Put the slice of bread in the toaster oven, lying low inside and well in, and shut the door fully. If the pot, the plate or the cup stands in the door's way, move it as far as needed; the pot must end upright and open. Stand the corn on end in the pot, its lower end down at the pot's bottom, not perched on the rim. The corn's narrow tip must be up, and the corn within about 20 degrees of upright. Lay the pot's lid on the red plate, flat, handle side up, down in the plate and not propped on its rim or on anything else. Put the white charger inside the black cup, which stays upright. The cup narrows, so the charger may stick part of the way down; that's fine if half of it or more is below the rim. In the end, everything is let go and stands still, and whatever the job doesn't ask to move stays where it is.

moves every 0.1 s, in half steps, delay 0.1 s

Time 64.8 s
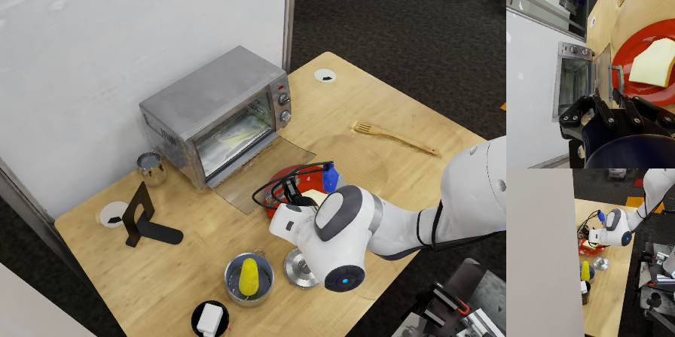C552 R517680386481545587538585464038e608573296

R512348505497502499540
R509350504497502499540
R508394505497500499540
R506436506497500499539
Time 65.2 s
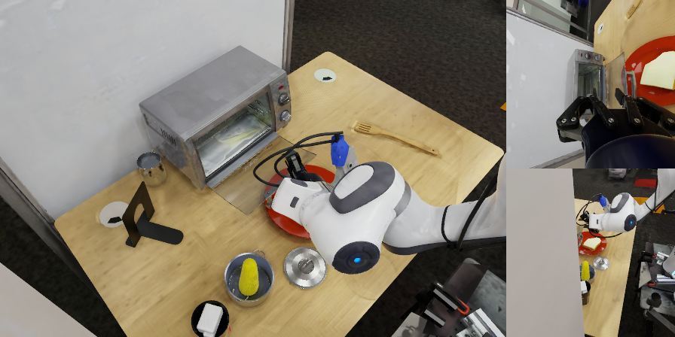C552 R517660386482545587538585464063e620570293

R504474507499500498530
R501494506496502498521
R498496508496502498512
R496494509
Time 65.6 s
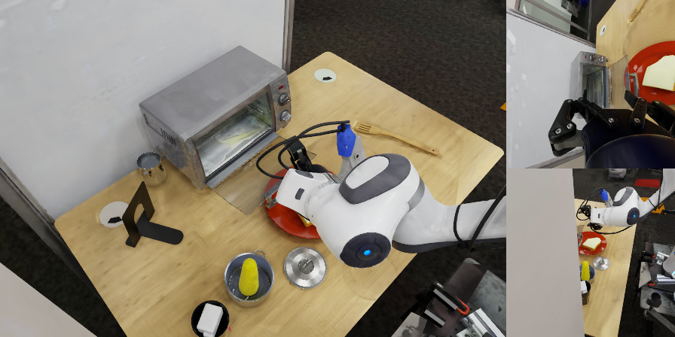C552 R518659385482546587538585463089e624569292

R494490510
R493490511
R492490510
R492496507
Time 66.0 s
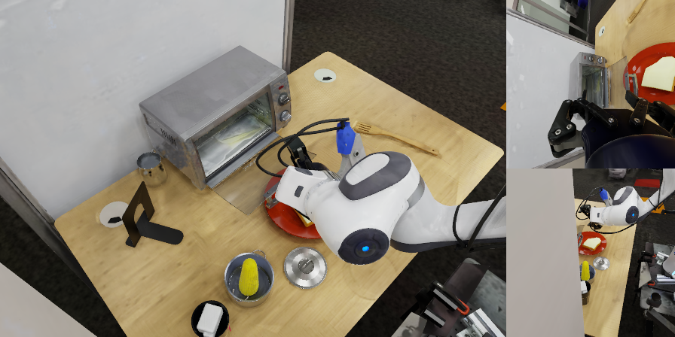C552 R519658386483547587538584462089e624569292

R495500503
R496504500
R496506500
R497506499
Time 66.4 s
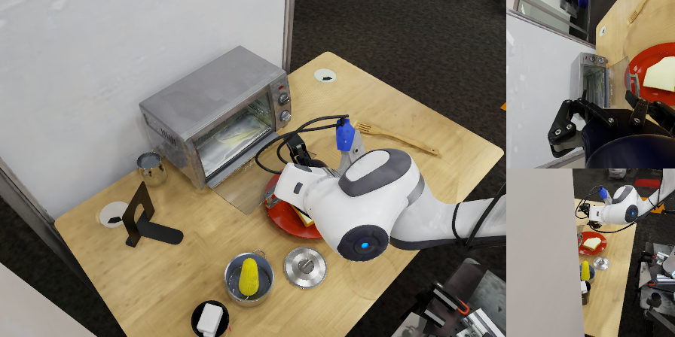C552 R518658387483547587538584462089e624569292

R497506499
R497504499
hold
hold
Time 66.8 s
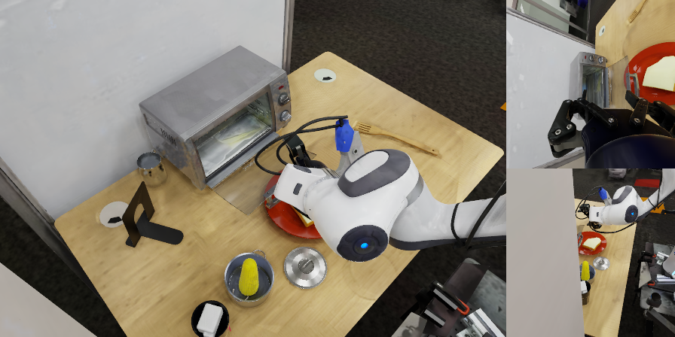C552 R518658387483547587539584462089e623569292

hold
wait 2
R513516502490502503500
R524532505480504505500
R540554509467508508500
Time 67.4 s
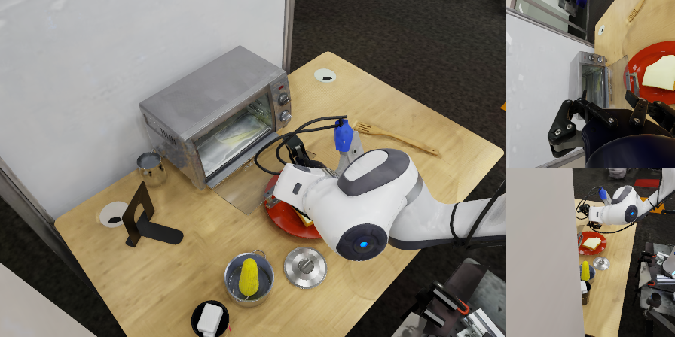C552 R519661387483552584536582456089e623569293

R553568511458510508500
R562576510454510509500
R566580505452510510500
R567582502450510509500
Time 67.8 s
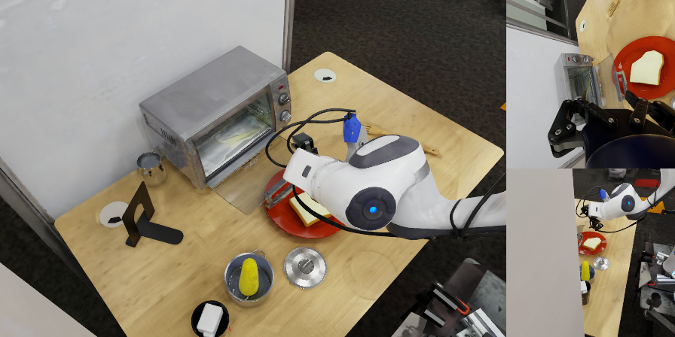C552 R525670390484567572529573439089e623570295

R567584500450510509500
R566584498450510509500
R564586499450508509500
R565588496450508509500
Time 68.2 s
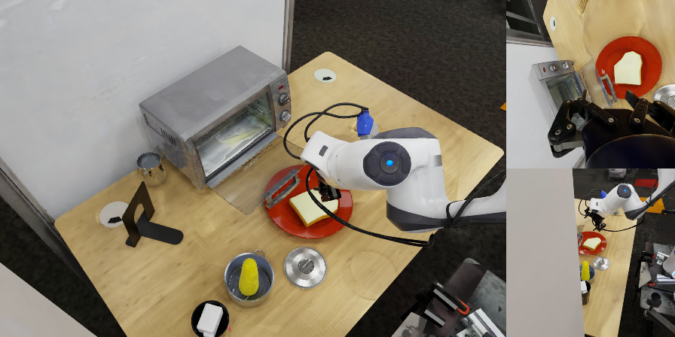C552 R534681392483583553520556420089e623570297

R561586494451508508500
R543566486465504504500
R536562483468502505500
R524548478476500503500
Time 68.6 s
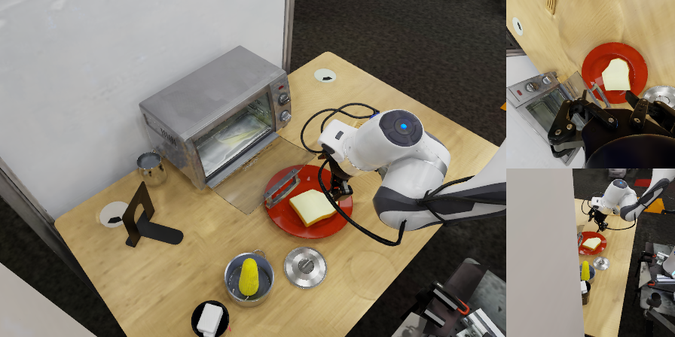C552 R542690394481591536513538409089e620571300

R531554482470500504500
R526546482476500503500
R534554482470500504500
R534556482467502503500
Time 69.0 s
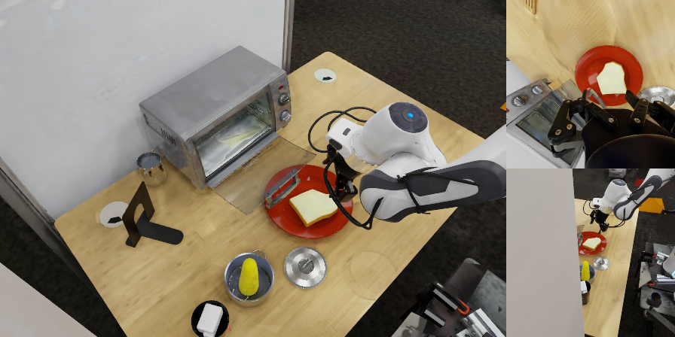C552 R547697394478595524509526404089e616572302

R532554483464500503500
R518538487475498501500
R512532488477498500500
R510528489479498501500
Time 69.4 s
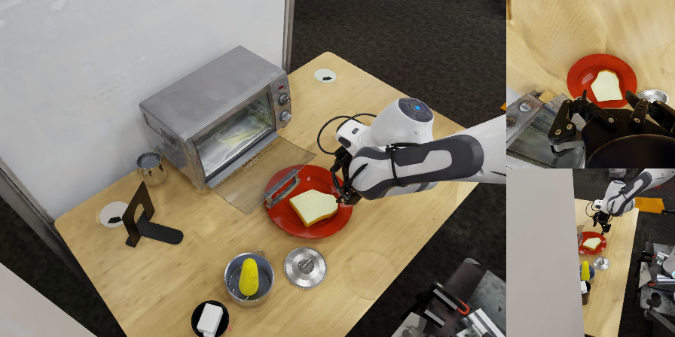C552 R551703394476596514506516402089e612573303

R512528488478498502500
R513524490479498501500
R510522489482498501500
R507520489482498501500
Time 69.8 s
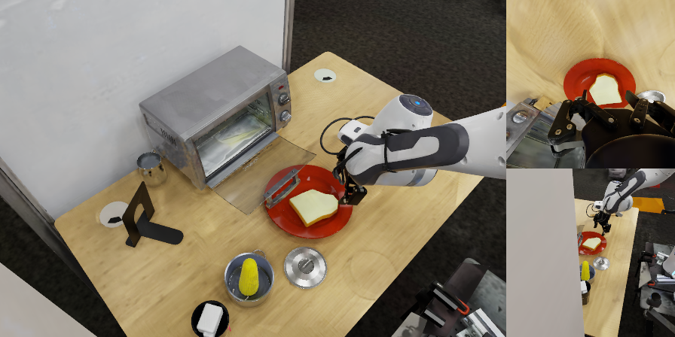C552 R553706395475597507505508400089e608574305

R505520485482498501500
R505520485482498501500
R501516486487498501500
R497510483489496502500
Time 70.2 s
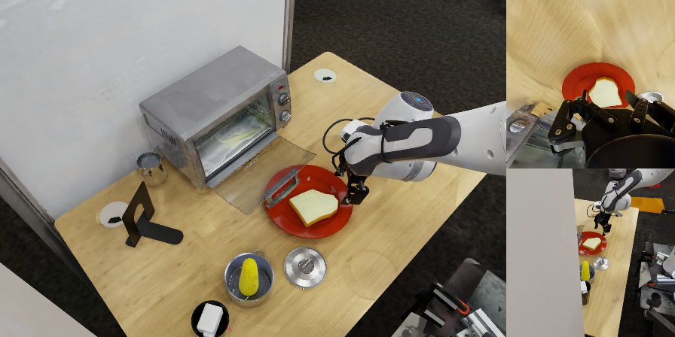C552 R555708395475597503503504400089e606575306

R493508481491496501500
R492504479491496501500
R493504481492496502500
R493502481492496502500
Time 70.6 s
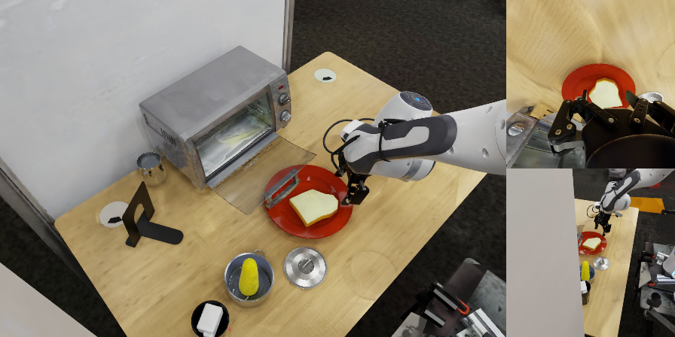C552 R555709395475597502504503400089e605575306

R495502484494496501500
R497500490
R499500494
hold
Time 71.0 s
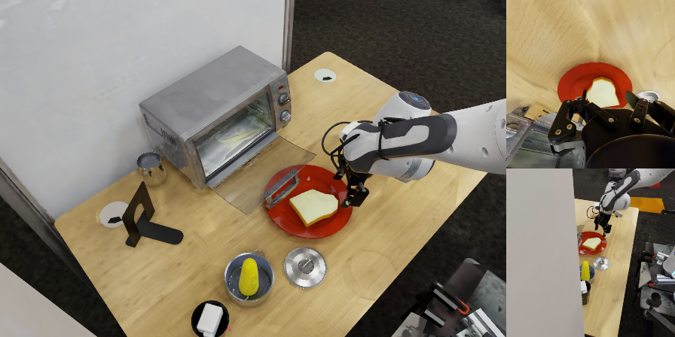C552 R554709393474597499505500400089e605575306

hold
hold
R498524501
R494550501
R494566501
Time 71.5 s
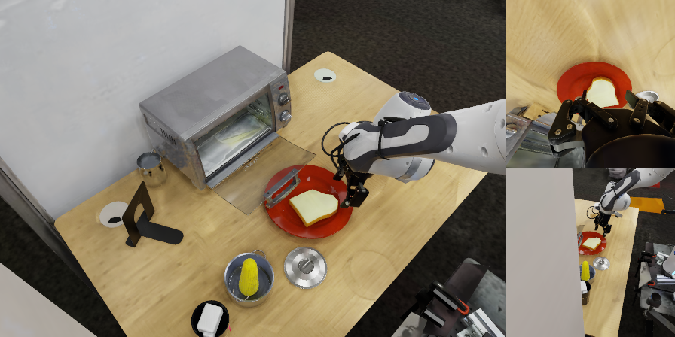C552 R553710392473596498506499400089e603576307

R494574506
R493568511504502495500
R490558515506502494500
R483542515507502496500
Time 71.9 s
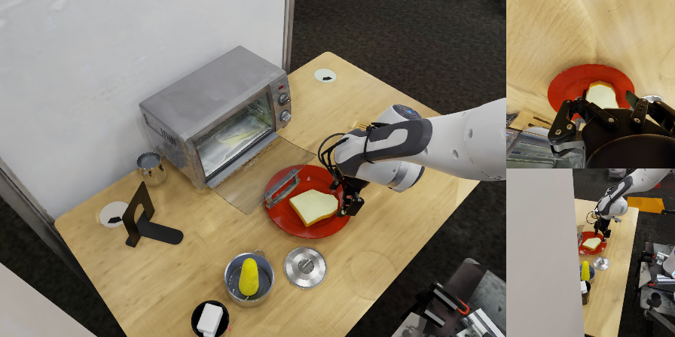C552 R552720391473596496506498400089e597580310

R479530512505502497500
R484518512506502499500
R492512514506502499500
R501508513506502499500
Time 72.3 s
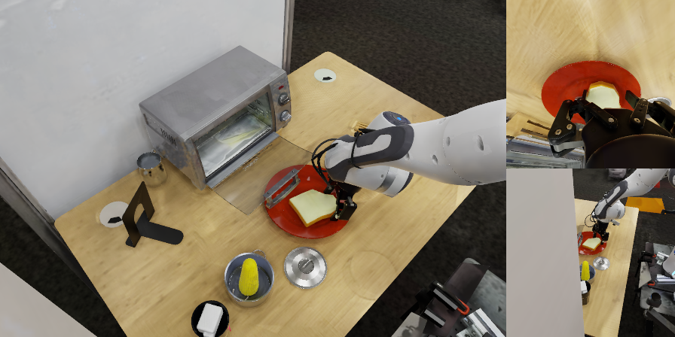C552 R549723391473596496506498400088e593582311

R505506513505502497500
R505504513505502497500
R504504511505502497500
R503504510505502497460
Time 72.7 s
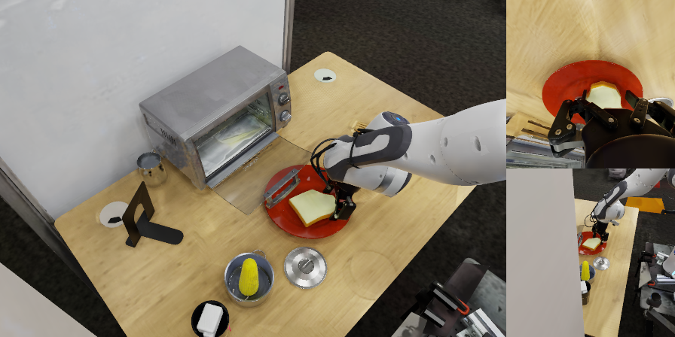C552 R549723392473596497506499400088e593582311

R503504505503502498460
R501502502502502499460
R499500498500502500460
R501502497500500500460
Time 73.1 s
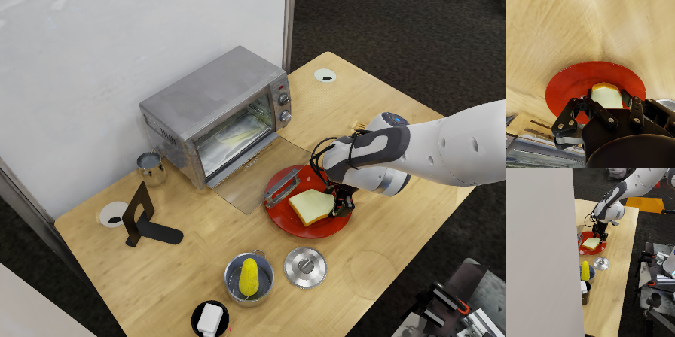C552 R549723393474597499505500400070e593583311

R501502497500500500460
R514474485500500500460
R526444473
R537402460
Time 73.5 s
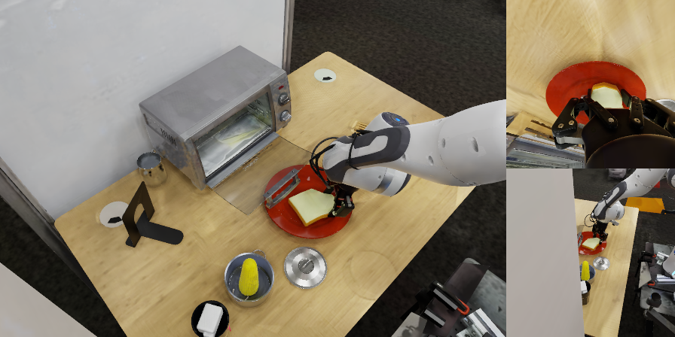C552 R551722393476597500506501400070e597580309

R543362447
R533332446496502505490
R521368446495502508490
R513366448492502510490
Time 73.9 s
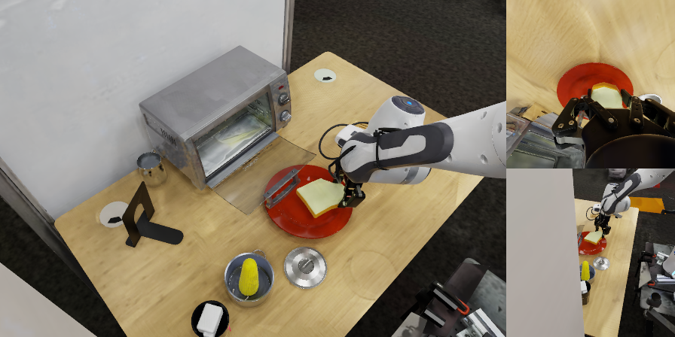C552 R554702392477597502506503400070e611574304

R512414453492502507490
R511446461493502504490
R514476469492502502490
R516494472493500500490
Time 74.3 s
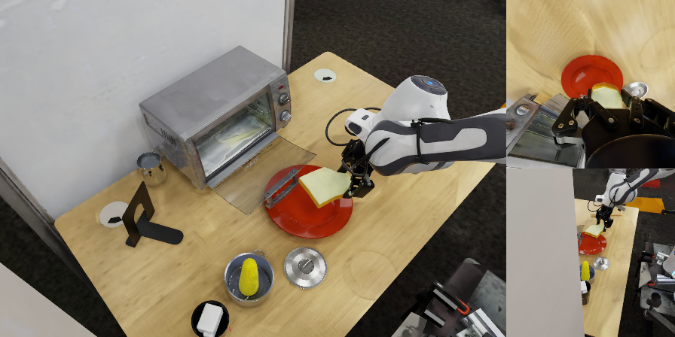C552 R554694389473596502505503400070e622571301

R517500478493500497490
R516498479493500497490
R513494483
R506492487
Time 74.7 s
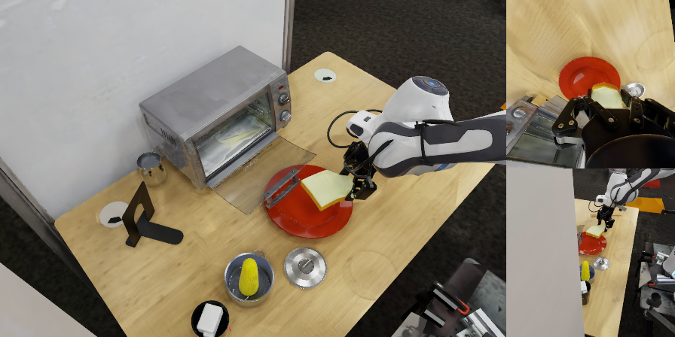C552 R556694387475597499505501400070e624570300

R502492492
R500496496
hold
R497502499
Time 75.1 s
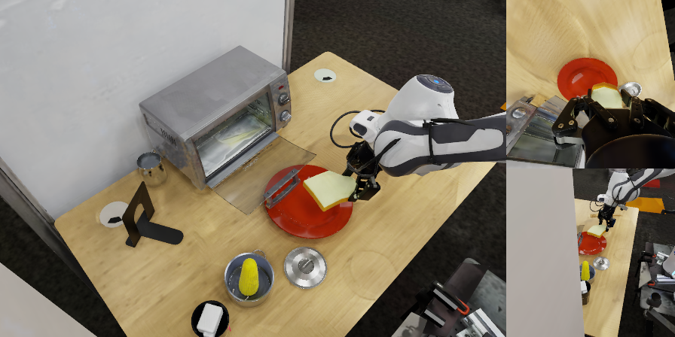C552 R556693386474597499505500400070e626570300

R497504502
R498502504
R500502504
R501502506
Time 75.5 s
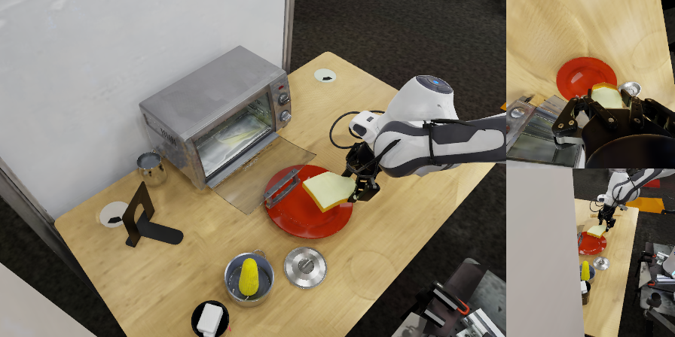C552 R556694386474597498505500400070e626570300

R501502506
R500502504
R499502505
R499502505
R499502505
R499502505
R499502505
R499500505
R498498504
R498498504
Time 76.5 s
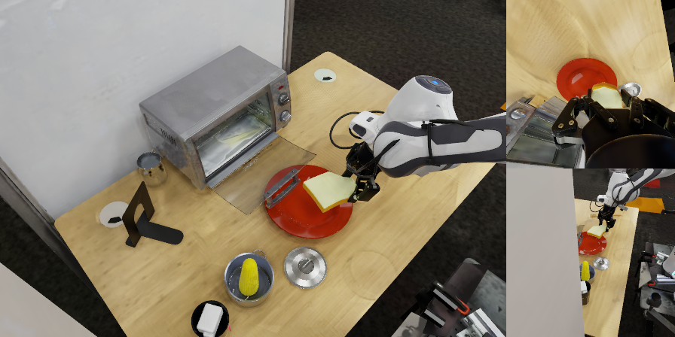C552 R556694386475597498505500400070e626570300

hold
hold
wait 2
R480498505503510505490
R461496512504520511490
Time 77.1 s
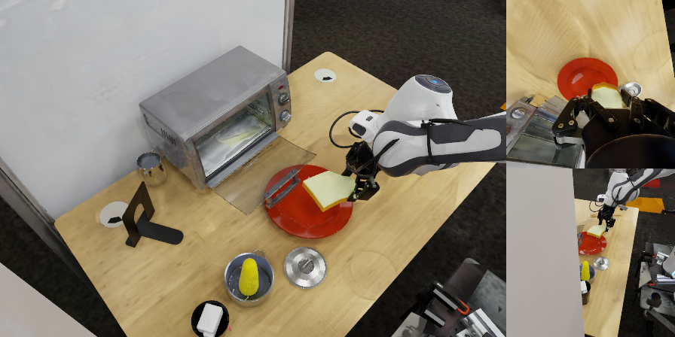C552 R555693387474596500503501400070e625570300

R434492518506534518490
R417494521506542522490
R410494525506546522490
R408496529507550524490
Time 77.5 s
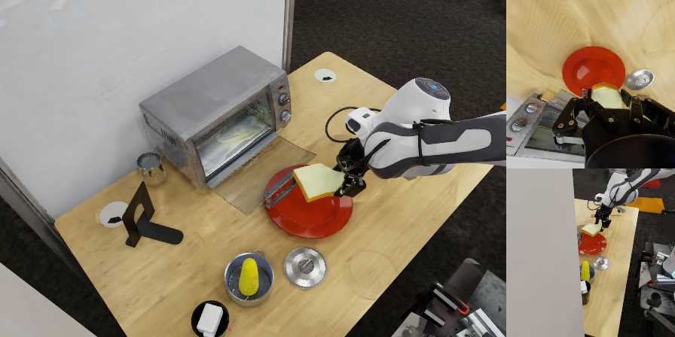C552 R543691391464593510483504401070e621571300

R407494532509550523490
R408494534509552523490
R409494535508552521490
R409494535506552522490
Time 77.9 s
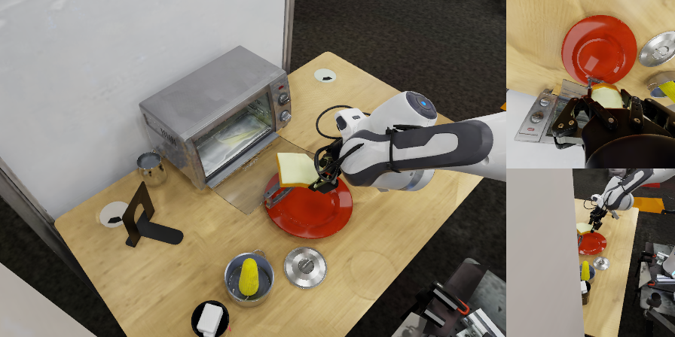C552 R531689394458588522462505408070e613572301

R408496541507550524490
R406496542509550523490
R434502534506536515490
R437508542504528511490
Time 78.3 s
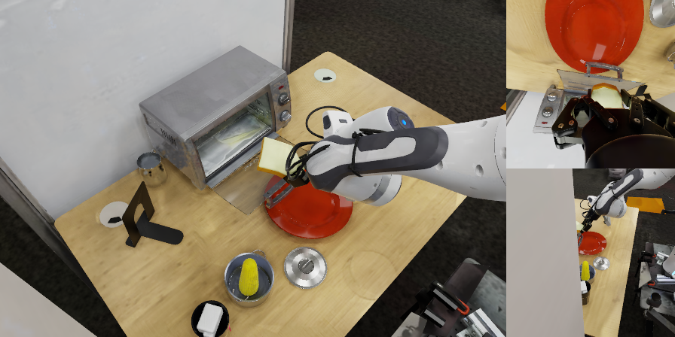C552 R518688398454581536441502419070e602575300

R437512551503526510490
R427510562504526511490
R445512552502520508490
R443522557502514503490
